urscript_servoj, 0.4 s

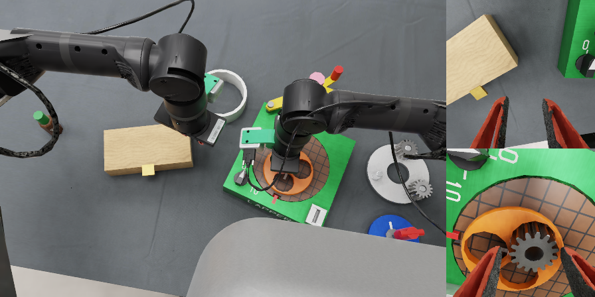R joints 24 169 -78 -18 -91 2, 387 -21 90, 0 0 -100, 100 1 0, 50. L joints -37 148 -59 6 88 -70, 373 159 178, -1 -1 -100, -31 -95 1, 27. Camera 160 73 787, 31 4 -95, 13 -99 0
servoj([0.4225, 2.9537, -1.3657, -0.3068, -1.5896, 0.0269]) # right
rq_move(123) # right
servoj([-0.6375, 2.5765, -1.0269, 0.0981, 1.5409, -1.2248]) # left
rq_move(184) # left

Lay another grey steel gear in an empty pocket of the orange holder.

servoj([0.4811, 2.6624, -1.1330, -0.2528, -1.5227, -0.0268]) # right
rq_move(105) # right
rq_move(183) # left
